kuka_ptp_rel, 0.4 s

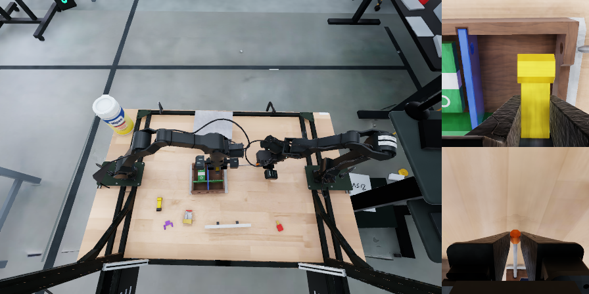R joints -16 82 31 -9 -9 -18, 58 -169 30, -3 50 -87, -100 -6 -1, 12. L joints 6 126 104 -68 3 -89, 20 36 70, -7 -1 -100, 6 -100 0, 16. Camera -243 14 920, 40 1 -92, 2 -100 0

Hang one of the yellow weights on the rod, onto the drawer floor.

R: GRIP(0.0)
L: PTP_REL {A1 0.32, A2 0.82, A3 0.70, A4 0.08, A5 -0.08, A6 0.28}
L: GRIP(0.0)
